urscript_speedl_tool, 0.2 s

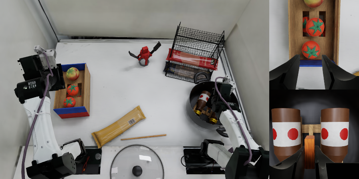R 415 870 410, 35 73 59, 86 0 -51, 14. L -326 677 414, -8 71 70, 99 0 11, 36. Camera 951, 1 87 49, 100 -1 0

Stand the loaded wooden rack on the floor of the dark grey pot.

speedl(in_tool([-0.001, -0.001, 0.001, 0.00, 0.00, 0.00]), a=5) # right
rq_move(255) # right
speedl(in_tool([0.000, 0.000, 0.000, 0.00, 0.00, 0.00]), a=5) # left
rq_move(151) # left
